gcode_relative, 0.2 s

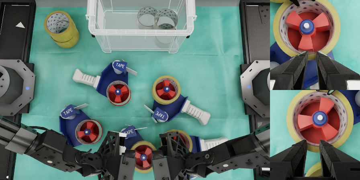R -234 -60 68, -11 56 -82, 98 18 -1, 13. L -233 23 67, -10 -61 -79, -99 14 1, 10. Camera -133 3 687, 19 1 -98, 1 -100 -1

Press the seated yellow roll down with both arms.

T1 G91 G1 X-4.5 Y5.5 Z18.5 A0.4 B0.6 C0.0 S11.8
T2 G91 G1 X-4.5 Y-4.9 Z18.6 A-0.4 B0.4 C-0.2 S10.9
